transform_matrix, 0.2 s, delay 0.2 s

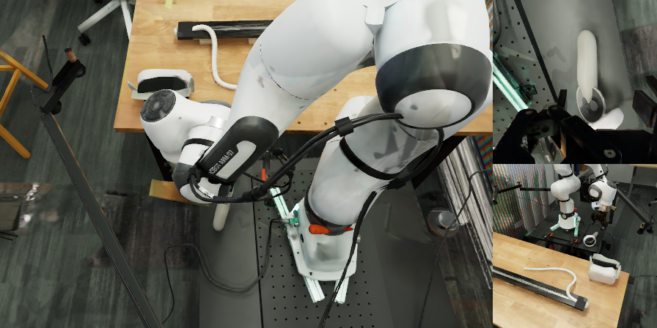R 279 -49 126, -20 4 -98, 94 -26 -20, 71. Camera 203 340 1027, -1 -45 -89, -100 1 1
matrix: 0.265 0.943 -0.200 0.279 0.964 -0.263 0.038 -0.049 -0.017 -0.203 -0.979 0.126; gripper: 0.071

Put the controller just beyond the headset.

matrix: 0.285 0.937 -0.204 0.263 0.958 -0.283 0.037 -0.042 -0.023 -0.206 -0.978 0.056
